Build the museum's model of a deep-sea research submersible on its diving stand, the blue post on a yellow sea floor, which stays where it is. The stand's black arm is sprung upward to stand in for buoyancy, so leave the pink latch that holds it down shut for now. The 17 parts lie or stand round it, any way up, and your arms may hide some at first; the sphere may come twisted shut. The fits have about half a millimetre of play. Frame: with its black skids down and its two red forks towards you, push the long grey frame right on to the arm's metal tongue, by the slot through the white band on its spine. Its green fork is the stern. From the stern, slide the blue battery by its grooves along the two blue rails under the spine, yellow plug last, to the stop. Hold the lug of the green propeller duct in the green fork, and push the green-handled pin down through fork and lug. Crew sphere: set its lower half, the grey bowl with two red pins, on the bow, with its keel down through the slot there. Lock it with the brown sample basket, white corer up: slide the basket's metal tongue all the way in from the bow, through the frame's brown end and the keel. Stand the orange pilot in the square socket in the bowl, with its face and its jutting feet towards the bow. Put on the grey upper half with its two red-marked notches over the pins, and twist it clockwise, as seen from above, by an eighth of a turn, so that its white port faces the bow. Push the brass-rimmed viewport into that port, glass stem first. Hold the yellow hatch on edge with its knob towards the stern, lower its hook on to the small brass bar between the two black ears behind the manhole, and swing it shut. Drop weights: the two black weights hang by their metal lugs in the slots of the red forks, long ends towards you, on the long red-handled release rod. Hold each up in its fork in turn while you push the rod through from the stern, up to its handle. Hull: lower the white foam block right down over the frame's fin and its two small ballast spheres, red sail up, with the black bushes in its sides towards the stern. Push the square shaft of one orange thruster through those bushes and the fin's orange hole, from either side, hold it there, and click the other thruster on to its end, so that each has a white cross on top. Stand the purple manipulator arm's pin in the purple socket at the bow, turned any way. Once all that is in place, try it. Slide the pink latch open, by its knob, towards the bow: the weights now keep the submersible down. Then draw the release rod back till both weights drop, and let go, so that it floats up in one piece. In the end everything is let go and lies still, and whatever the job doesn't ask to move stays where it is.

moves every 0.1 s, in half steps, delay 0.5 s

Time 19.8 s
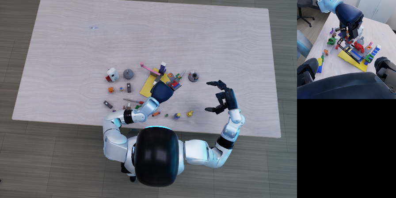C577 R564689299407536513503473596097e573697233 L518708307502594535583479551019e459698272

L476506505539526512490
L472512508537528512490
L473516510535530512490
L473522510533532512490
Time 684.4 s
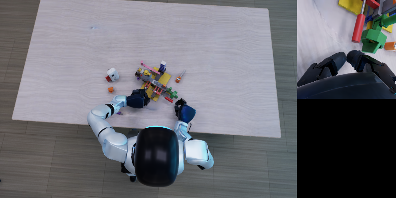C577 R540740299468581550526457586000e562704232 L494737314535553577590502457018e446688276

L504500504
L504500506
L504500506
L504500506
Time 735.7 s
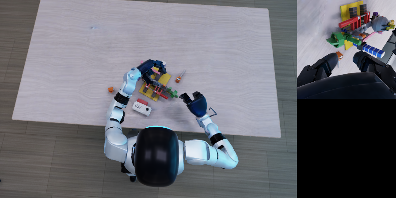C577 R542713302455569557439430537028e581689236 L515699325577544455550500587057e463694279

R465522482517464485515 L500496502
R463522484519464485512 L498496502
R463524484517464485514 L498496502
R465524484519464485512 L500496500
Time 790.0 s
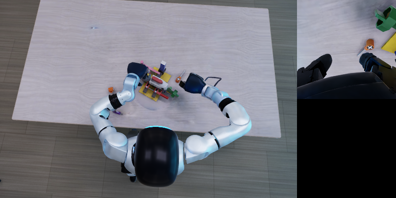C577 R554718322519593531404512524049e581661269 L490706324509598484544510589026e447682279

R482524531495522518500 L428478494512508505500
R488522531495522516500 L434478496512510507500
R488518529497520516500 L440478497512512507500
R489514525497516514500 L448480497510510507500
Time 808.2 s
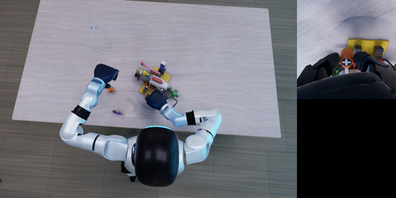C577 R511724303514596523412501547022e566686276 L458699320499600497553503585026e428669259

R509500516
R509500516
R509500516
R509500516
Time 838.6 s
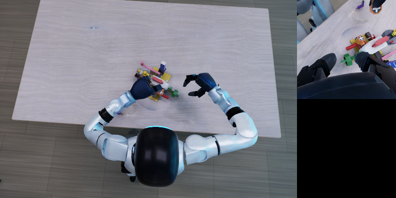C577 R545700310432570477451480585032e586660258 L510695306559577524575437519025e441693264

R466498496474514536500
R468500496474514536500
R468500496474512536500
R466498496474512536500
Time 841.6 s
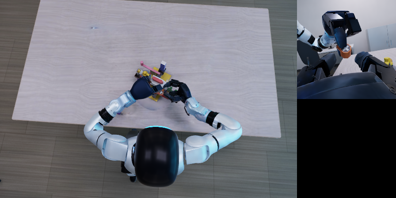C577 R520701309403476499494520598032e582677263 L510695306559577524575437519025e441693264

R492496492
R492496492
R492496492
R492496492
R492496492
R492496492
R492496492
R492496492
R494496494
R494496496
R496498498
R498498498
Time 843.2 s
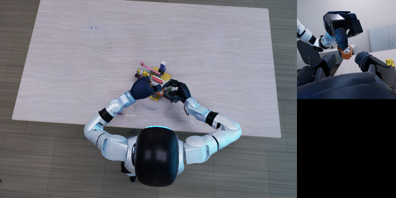C577 R519700308403475496491518598033e582678263 L510695306559577524575437519025e441693264

R478492497
R484496497
R486496499
R484496499
R482496497
R484496497
R484496497
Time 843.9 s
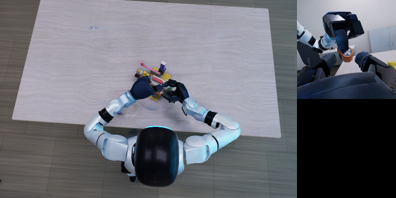C577 R516699308403475497492518598033e581679263 L510695306559577524575437519025e441693264

R488498499
R492498498
R496500498
hold
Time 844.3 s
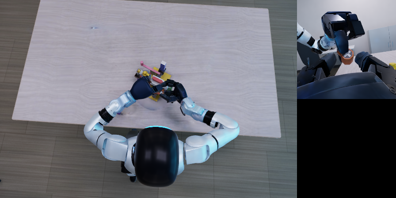C577 R514699308403475497492518598033e580679264 L510695306559577524575437519025e441693264

hold
hold
hold
hold
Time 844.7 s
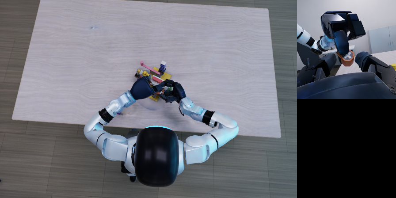C577 R512699308403475496492518598033e580680265 L510695306559577524575437519025e441693264

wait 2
R500498500500500500465
R500500500500500500465
R500498500500500500476
R500498500500500500481 L498500504
R500498500500500500481 L498500504
R500498498500498500481
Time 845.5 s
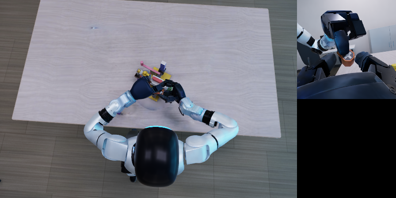C577 R512699308403476496492518598025e580680265 L510695306559577524575437519025e441693264

hold
hold
hold
hold
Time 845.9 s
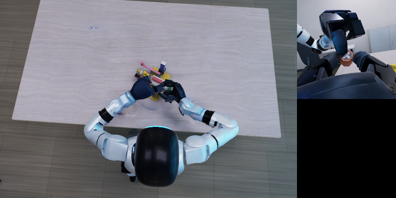C577 R512699308403476497492518598022e580680265 L510695306559577524575437519025e441693264

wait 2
L498502502500498500516
L498502502500498500516
L490492499500498500513
R502502504 L485480489500502500508
R502502506 L479464479500506500507
R502502506 L473454476500506498506
R502502506 L483464479500506496505
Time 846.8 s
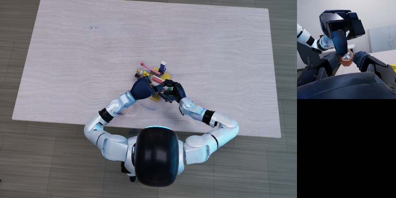C577 R512698307403476495490518598022e580679265 L509695307559577525575437520027e440692264

R502502506 L497478482500506496505
R502502506 L505490488500506496505
R502500504 L505496490
R502500504 L505498490
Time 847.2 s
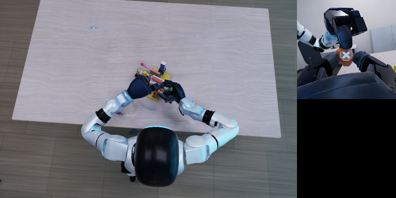C577 R512698307403476494490518598022e580679265 L505691306556578526576438522031e438690263

L505498490
L505498490
R500500504 L505498490
L505498490
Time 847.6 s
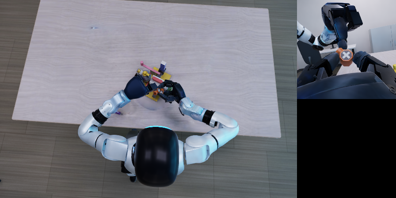C577 R512698307403476495490518598022e580679265 L504689305558578526575437521031e436689262

L505498490
L504498492
L504498492
L504498492
L504498494
L504498494
L504498494
L504498494
L504498494
L504498494
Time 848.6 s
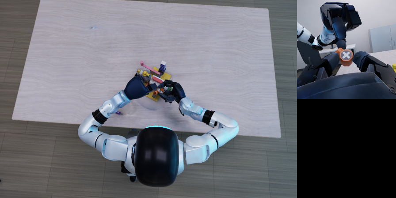C577 R512699308403476496491518598022e580679265 L504689305558578525575437521031e436689262

L504498494
L502498496
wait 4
R513498519505496486490
R524496537510492471490
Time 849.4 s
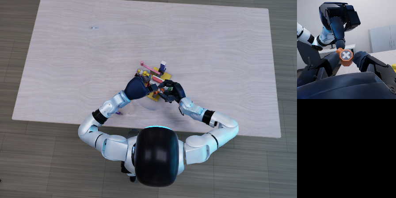C577 R512699308403476496491518598022e580678266 L504688304559577525575437520031e436689262

R533506548514488461490
R535518550514488459490
R537530552514488457490
R537536552515488455490
R537542552515488455490 L498504498504502502500
R539546552515488455490 L496508494510504501500
R541550554515488455490 L504536496520506505500
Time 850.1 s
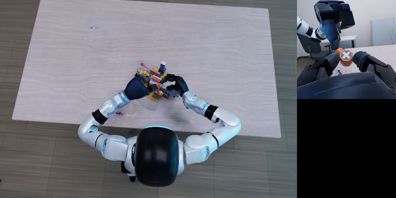C577 R516698315401494488487512598022e580674269 L504688304559577525575437520031e436689262

R543554554515488455490 L512562501530508506500
R541558554516490457490 L522582503535512508491
R541560554518490457490 L524590501535514510491
R536544540514494469490 L516568501525510509494
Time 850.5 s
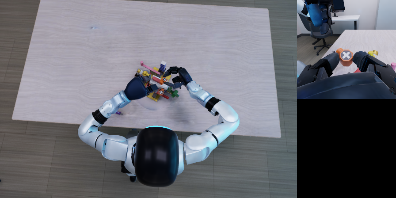C577 R521703324404519480481505598022e577673273 L504688303560576525574436518031e437689261

R534542532512494471490 L518568499527510508483
R532546528510494473490 L522572499531512508485
R527540524509498477490 L518564499525510509490
R521530513505500486490 L516564499523510509484
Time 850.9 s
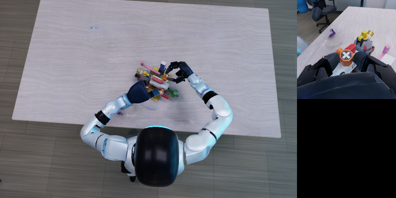C577 R525712332413543475473502596022e571675278 L507699303561571535576435501030e439693260

R518528503502502492490 L516556499522508507486
R510530495 L518558499522510507493
R512520497 L510540499516506505500
R510510499 L510534497514506505500
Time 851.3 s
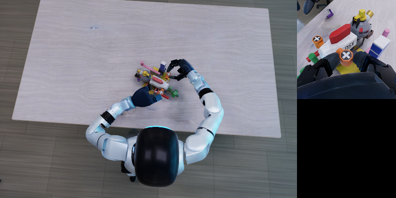C577 R528719337421555474468499595022e564678282 L511710303560567543578438487015e443697261

R508506500 L510530497512506503500
R506506500 L512530497512506505500
R506506500 L510526497510506503500
R506506500 L508522498510504503500
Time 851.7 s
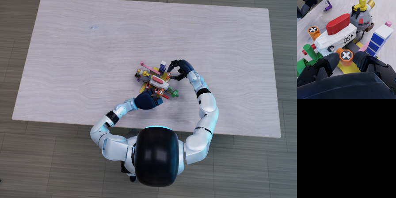C577 R529723337422557475469499595022e561681282 L513719303561563548578442477000e447699261

R508504500 L510518501506504504500
R506504498 L512514505504504504500
R506504498 L514512507
R510504499 L510512503502502502500
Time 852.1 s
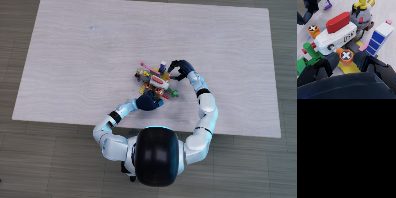C577 R529723337422557475469499595022e561681282 L514723303562560550578444471000e450700262

R512506501 L506508500
R512506501 L504504498
R508506500 L506504496
R508506500 L506504496
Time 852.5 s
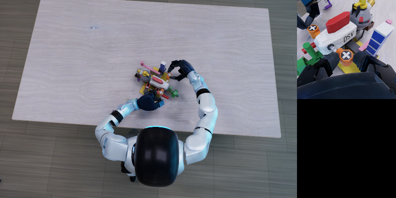C577 R529723337422557475469499595022e561681282 L515725304562560551578446469000e451701263

R508504500 L506504496
R508504500 L506502496
R506504498 L506502496
R508506500 L504502498
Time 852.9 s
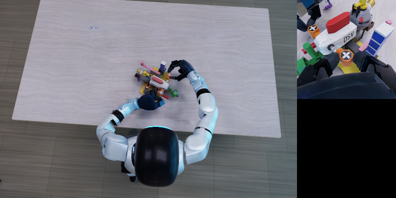C577 R529723337422557475469499595022e561681282 L515725305562559552578446469000e452701264

R510506499 L504502498
R510506501
R508506500 L504500498
R508506500
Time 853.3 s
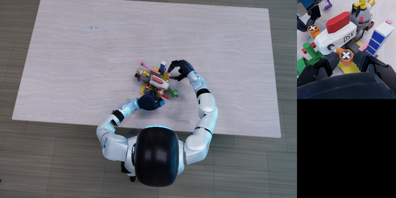C577 R529723337422558475469499595022e561681282 L516726304562560552578446469000e452701264

R508506500
R506506500
R508504500
R506504498
R508504498
R510506501
R512506501
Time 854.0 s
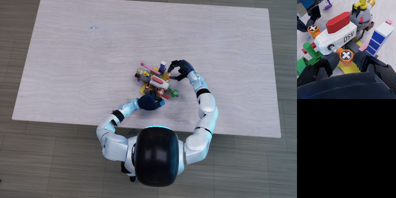C577 R529723337422558475469499595022e561681282 L516726304562560552578446469000e453701264

R510506499
R508504500
R512504501
R510506501
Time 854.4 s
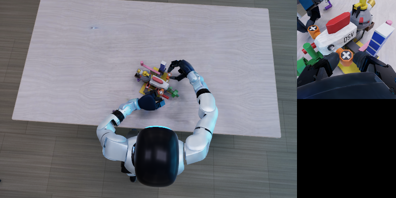C577 R529723337422557475469499595022e561681282 L516726304562560551578446468000e453701264

R508506500
R508506500
R508504500 L500500502502502500500
R508504500 L502500504
R508504500 L502502506
R510504499 L502504504500498500500
R508504500 L500504504
R508504500 L500504504
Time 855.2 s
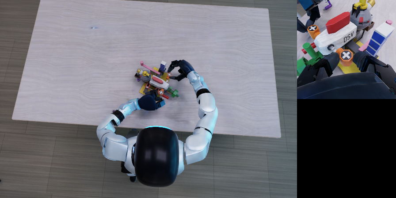C577 R529723337422557475469499595022e561681282 L516726304562559551578447468000e453701264

R510506501 L498506504
R510506501 L498504504
R510506499 L498502504
R508504500
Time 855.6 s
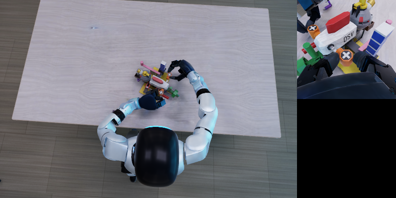C577 R529723337422557475469499595022e561681282 L517725305562558552578446467000e454701265

R506504500 L500502504e499492510
R508504500 L500502504e499492510
R508504500 L498504504
R508504500 L496504504
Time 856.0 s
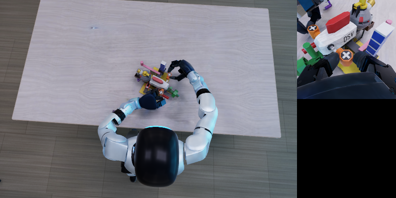C577 R529723337422558475469499595022e561681282 L517726306562559552578447467000e454701265

R510504499 L498502506
R510504499 L498500506
R512506501 L498500504
R512506501
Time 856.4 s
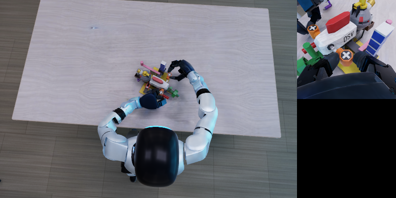C577 R529723337422557475469499595022e561681282 L518726306562559552578447466000e454701267

R508506500
R508506500
R510506499
R510506499
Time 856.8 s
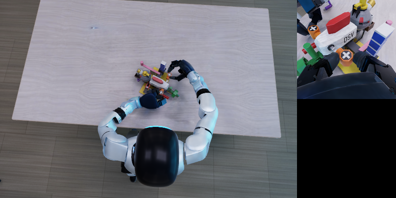C577 R529723337422557475469499595022e561681282 L518726306562559552578448467000e454700267

R506504500
R510506499
R510506499
R508506500
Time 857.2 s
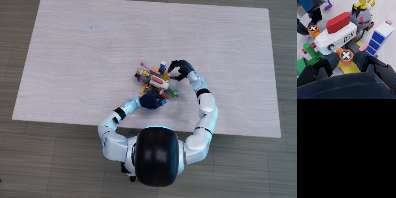C577 R529723337422557475469499595022e561681282 L518726307562559552578447467000e454700267

R510506499
R510506499
R508504500
R510506501
R510506501
R508504500
R508504498
R508504500
R510506501
R510506501
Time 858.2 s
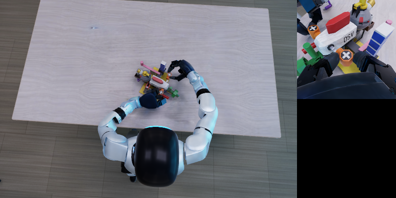C577 R529723337422557475469499595022e561681282 L518726307562559552578447467000e454700267

R508504500
R508504498
R508504500
R510504499
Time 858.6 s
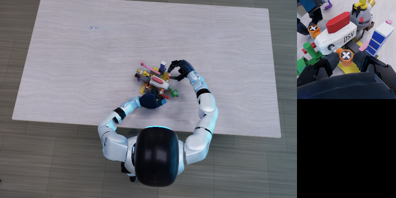C577 R529723337422558475469499595022e561681282 L518726307562559552578447467000e454700267

R508506500
R506504500
R510506501
R510506501
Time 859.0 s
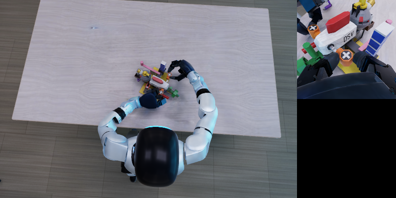C577 R529723337422558475469499595022e561681282 L518726307562559552578447467000e454700267

R514506503
R518508505498502494490
R516506505500502494490
R512504501
R506502500
R508502498
R508504498
